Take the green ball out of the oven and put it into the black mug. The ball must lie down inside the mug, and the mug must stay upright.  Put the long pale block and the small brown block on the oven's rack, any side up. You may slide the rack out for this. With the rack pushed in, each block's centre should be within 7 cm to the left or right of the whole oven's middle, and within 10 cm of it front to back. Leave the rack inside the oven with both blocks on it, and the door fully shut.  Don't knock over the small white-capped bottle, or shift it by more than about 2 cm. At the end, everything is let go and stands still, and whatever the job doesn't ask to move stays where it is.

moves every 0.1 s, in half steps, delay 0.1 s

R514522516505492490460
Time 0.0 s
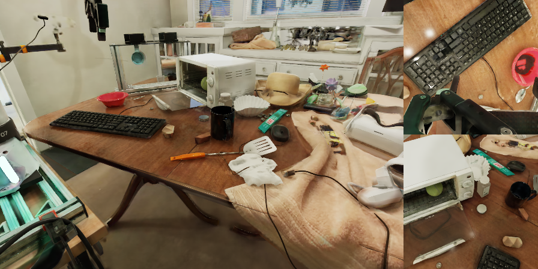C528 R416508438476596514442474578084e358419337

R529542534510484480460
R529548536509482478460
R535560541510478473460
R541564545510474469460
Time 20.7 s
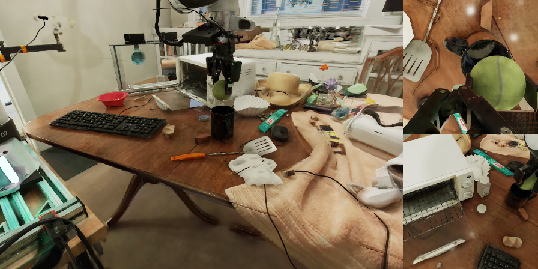C528 R515549416500600500445500583056e413429385

R497500503
R497498503
R496498501
R497496499
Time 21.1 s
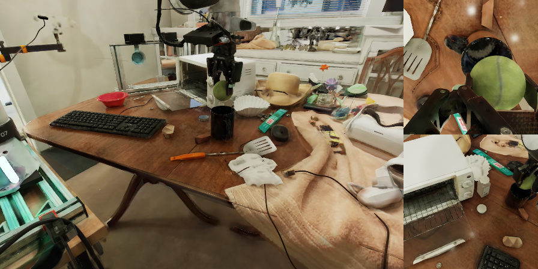C528 R516549417500600499444500583056e414430385

R497496499
R497496499
R497496499
R496496499
R496496499
R496496499
R496498499
R496498499
R496498499
R496500499
R496500499
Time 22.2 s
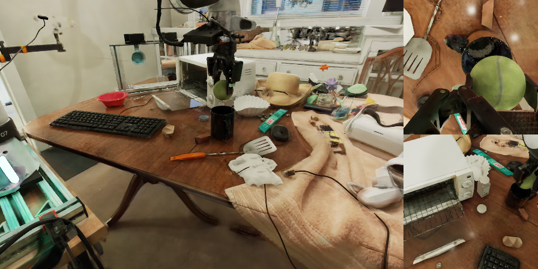C528 R516548417500600500444500583056e413430385

R496502499
R496502499
R499524496
R502542495
R504548494
R512552498
R518552502
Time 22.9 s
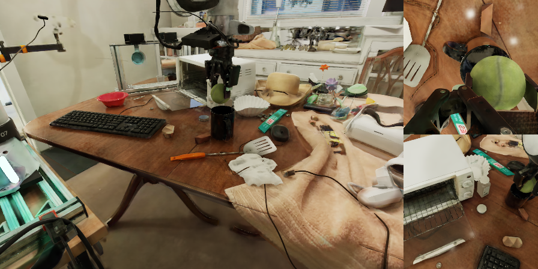C528 R513552415498600499444500583056e414430385

R521550505
R522540507
R522536507
R520532508
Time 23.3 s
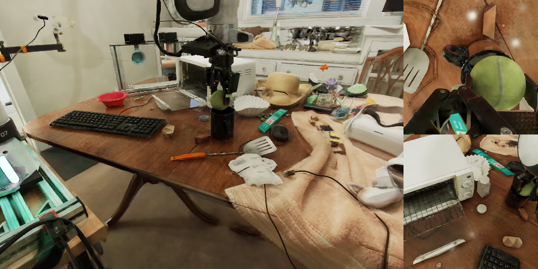C528 R513556415498600498444501583056e415431386

R520534508505500496490
R520536508505500496490
R520536508505500496490
R520532508505500496490
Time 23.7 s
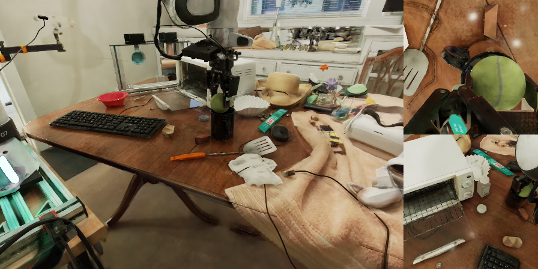C528 R514559414498600497444501583056e416432387

R518526511505500496490
R518522511505500496490
R518518511505500496490
R518518511505500496490
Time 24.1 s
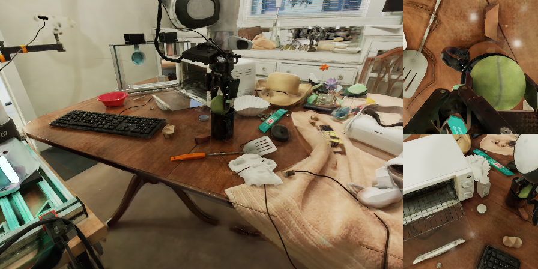C528 R514560415498600497444501583056e417433387

R520518508505500496490
R517516507
R514512504
R511504502
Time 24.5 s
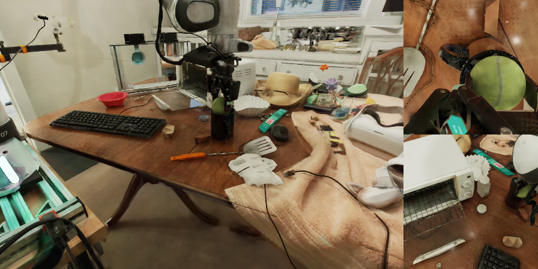C528 R515563415499600499445500583056e418434388

R510498503
R507496502
hold
hold
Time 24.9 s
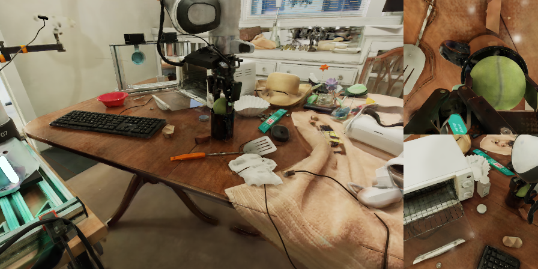C528 R516563416500600499444501583056e419435388

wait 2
R496500499
R496500499
R496500499
R496500499
R496500499
R496500499
R496500499
R497498499
R497498499
hold
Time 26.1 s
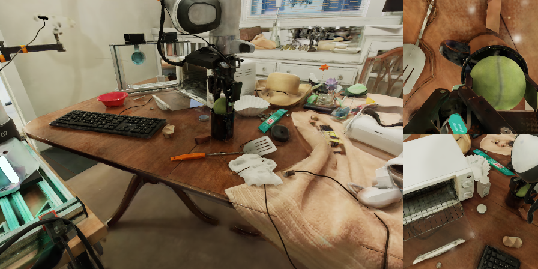C528 R516563416500600499444500583056e419435388

R499498498500500500518
R500498500500500500518
R500498500500500500518
R500498500500500500512
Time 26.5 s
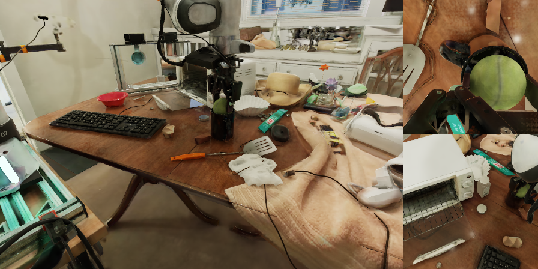C528 R516563416500600499444500583070e419435388

hold
hold
hold
hold
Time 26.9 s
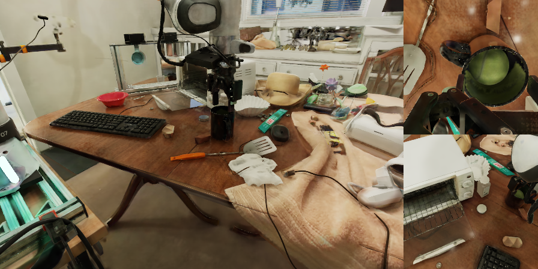C528 R516563416500600499444500583074e419435388

hold
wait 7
R497472499
R495442498
R492440494501500497476
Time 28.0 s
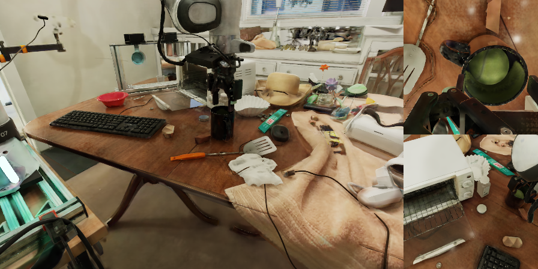C528 R516561416499600500444500583074e418434388

R487448492503500497476
R478470484502500495479
R466492476502498493488
R445512462504498488500
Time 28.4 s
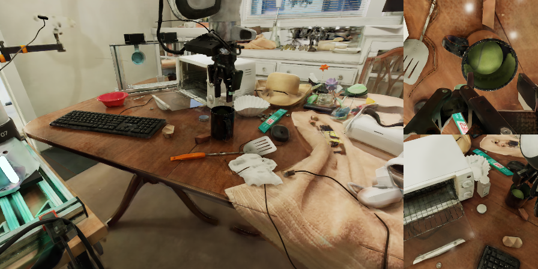C528 R515554416500600502445498584050e414430385

R431522452508498480500
R421524449509498478500
R431516460509498482500
R434508468511498483500
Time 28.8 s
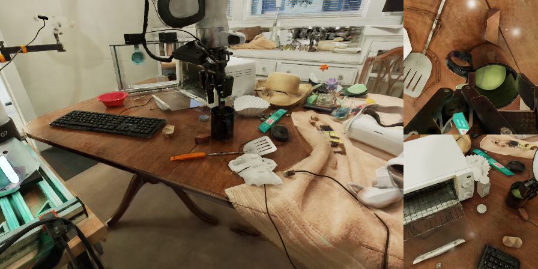C528 R508558409507600505445500583050e410426381

R445504477511500483500
R451504481511500483500
R456504483509500484500
R461502486508498487500
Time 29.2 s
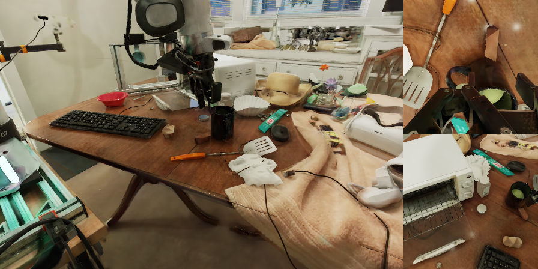C528 R502560405513599509445499583050e406423377

R468500488507498489500
R475500490505498490500
R479498488505500490500
R481500488504500488500
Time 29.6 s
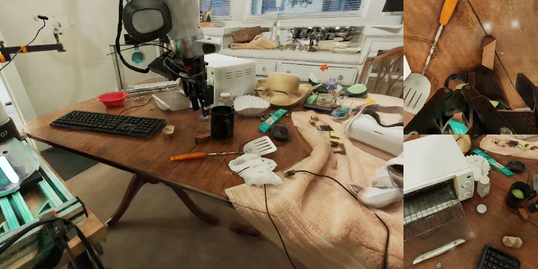C528 R498561404515598511444499583050e403422375

R481500488505500490500
R486498490503500490500
R490494491504500492500
R496492493502500493500
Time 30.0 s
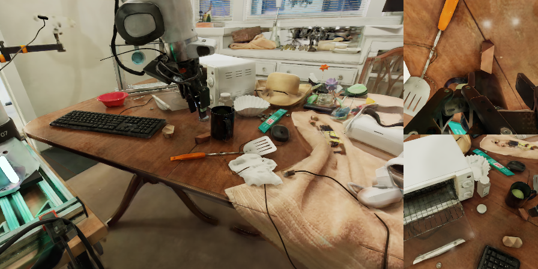C528 R496561403517598512445499583050e402421374

R498492494502500493500
R500494494502500493500
R500494494502500493500
R498496494
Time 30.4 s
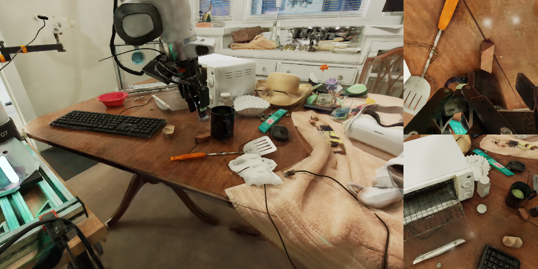C528 R496561403518597513445499583050e402421374

R497496497
hold
hold
hold
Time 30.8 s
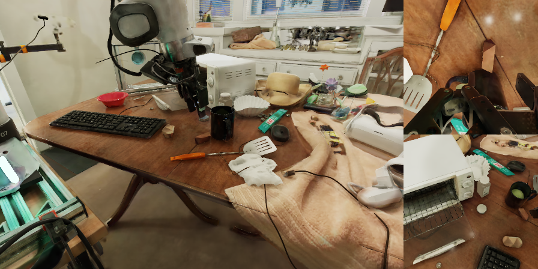C528 R495560402520597513445500583050e401421373

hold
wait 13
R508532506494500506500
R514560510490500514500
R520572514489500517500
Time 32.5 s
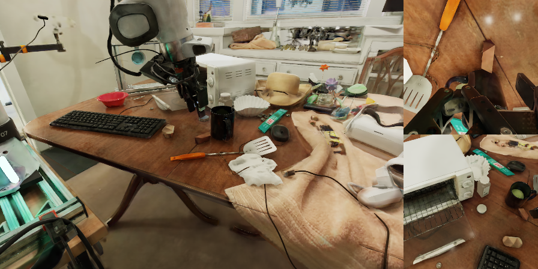C528 R495562402519597513444500583050e403422374

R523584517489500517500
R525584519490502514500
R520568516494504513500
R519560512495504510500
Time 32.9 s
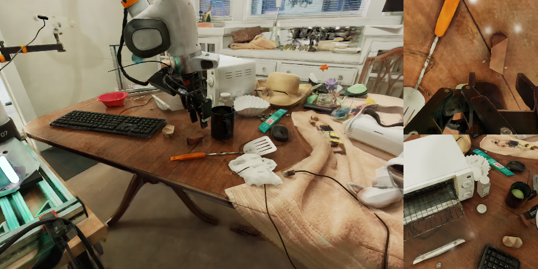C528 R497573404513599508443501582050e410427381

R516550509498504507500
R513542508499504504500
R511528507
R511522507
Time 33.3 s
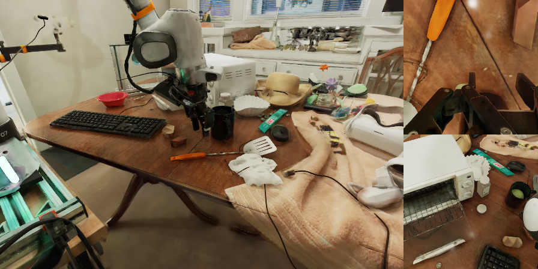C528 R498579405510599506444500583050e415431384

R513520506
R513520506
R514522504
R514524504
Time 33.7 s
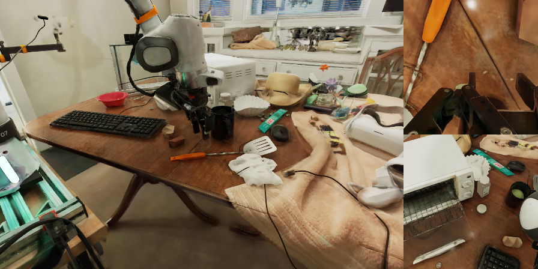C528 R498582405509599506445500583050e417432386

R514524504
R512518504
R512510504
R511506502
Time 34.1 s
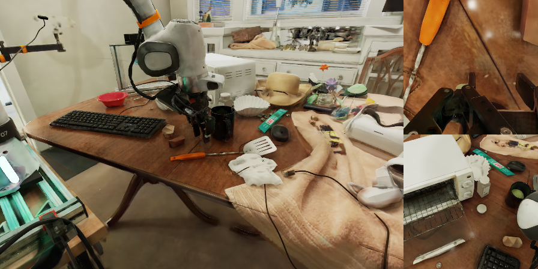C528 R498585405509599506445500583050e419434386

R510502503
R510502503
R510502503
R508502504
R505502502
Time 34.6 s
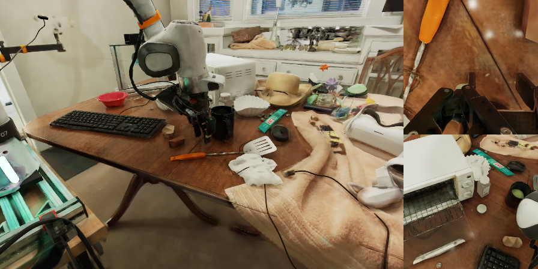C528 R499585406510599506445500583050e420435386

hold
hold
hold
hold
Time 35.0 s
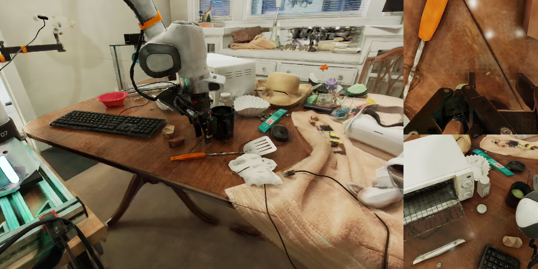C528 R500585406510599506445500583050e420435387

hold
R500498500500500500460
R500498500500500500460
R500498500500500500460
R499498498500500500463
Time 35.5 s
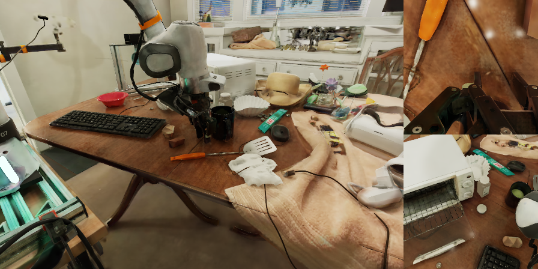C528 R500585406510599506445500583029e420435387

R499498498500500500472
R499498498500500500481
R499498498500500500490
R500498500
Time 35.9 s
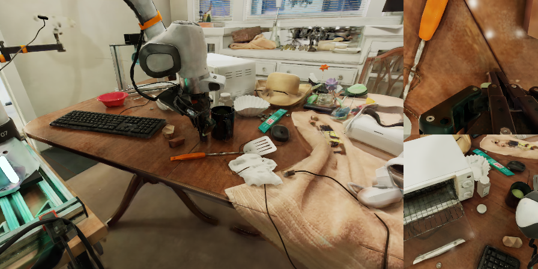C528 R500585406510599506445500583000e420435387

R498498501
R498500501
R498500501
R498500501
R498498501
R498500501
R498500501
R498500501
R498500501
R498498501
R498500501
R492464496500500500540
R487428494500498500540
R478420491501498502540
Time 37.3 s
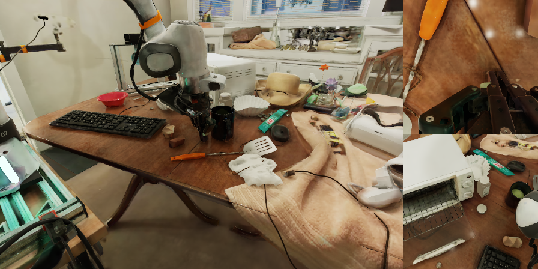C528 R501583406511599507445501583011e419434386

R460426488499498504539
R428446481499496504530
R402468474498494505521
R407482477498494505513
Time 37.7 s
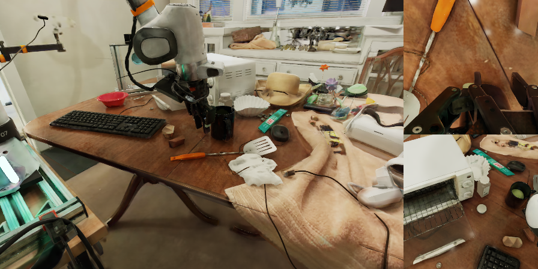C528 R498575405512599508442500582042e413429383

R404488474497492503500
R409490474498490501500
R422492476498490501500
R439496483498492501500
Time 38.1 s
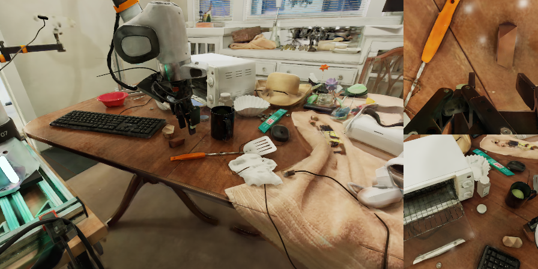C528 R484575401509599508440499580050e407425379

R456502490499494498500
R472516497
R480528498
R489530498
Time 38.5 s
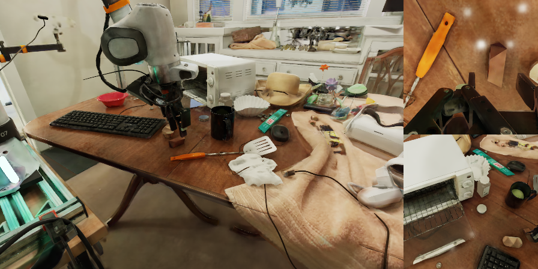C528 R479576401509599508438500578050e406424378

R498534494
R504534492
R506532494
R508530497
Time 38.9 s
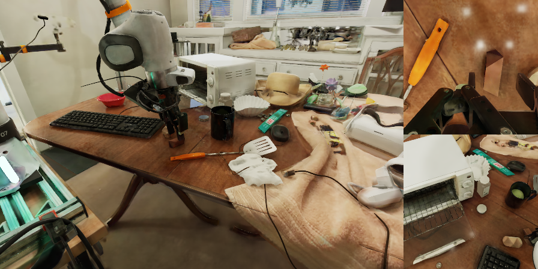C528 R477580401510599508437500578050e408425379

R511528501
R513528502
R513528502
R513522502
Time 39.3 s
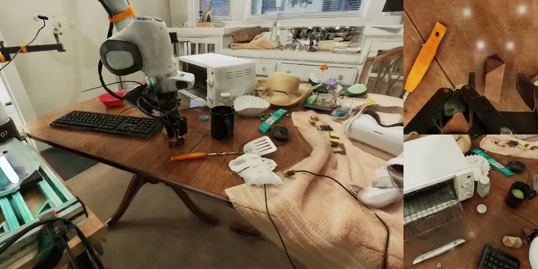C528 R477583401510599508437500578050e410426380

R513518500
R513512500
R513508500
R511508501
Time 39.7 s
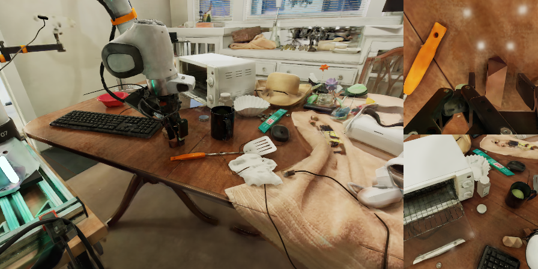C528 R478584401510599508437500578050e412427381

R511508501
R508508499
R506506500
R504504501
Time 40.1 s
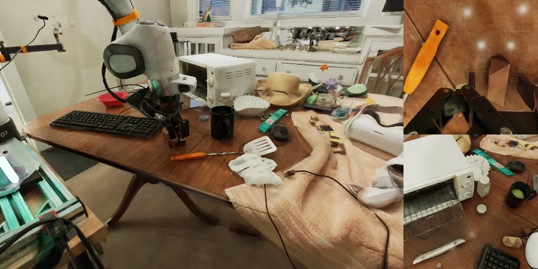C528 R479585401510599508437500578050e412428381

hold
hold
hold
hold
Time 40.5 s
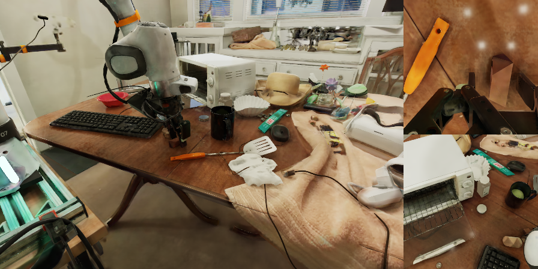C528 R479585401509599507437500578050e413428382

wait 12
R497498499500500500460
R497498499500500500460
R497498499500500500460
R497498499500500500462
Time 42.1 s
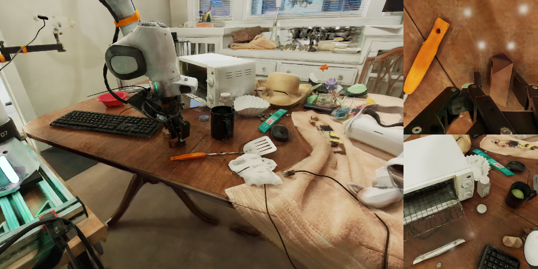C528 R479585401509599507437500578034e413428382

R497498499500500500471
R497498499500500500479
R497498499500500500480
R497498499500500500480
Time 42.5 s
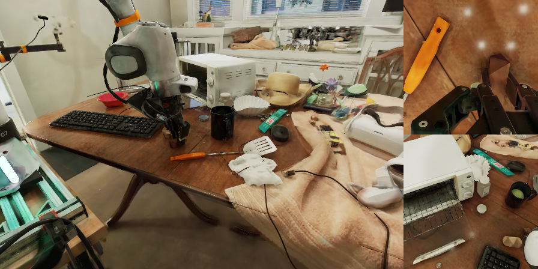C528 R479585401510599508437500578021e413428382

hold
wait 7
R495454498
R491408493
R484378503
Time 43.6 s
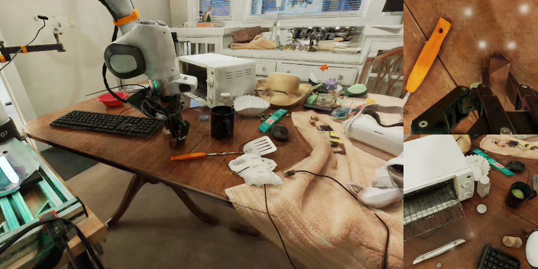C528 R480582399511599506437502578021e409426379

R472364518501500504490
R468386543504498505490
R469414557502498506490
R475450574
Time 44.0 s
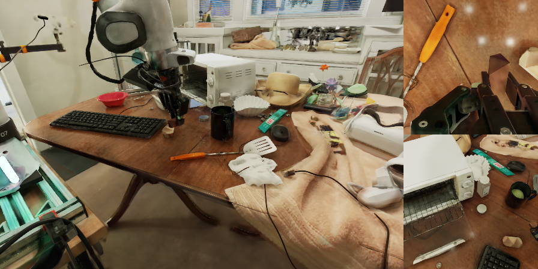C528 R479566404511599508436501576021e398420372

R484476582498498505490
R493492589495496504490
R502500567495498504490
R511504570493498504490
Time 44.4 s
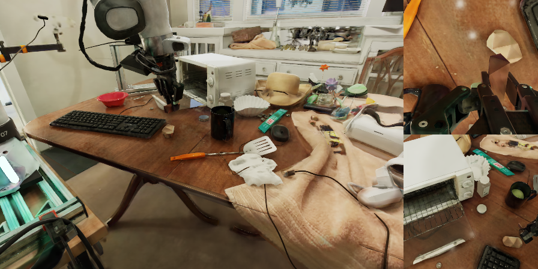C528 R475559418510599511433498575021e393418370

R515508573492498503490
R517508587492496503490
R516512571492498503490
R515512575491498503490
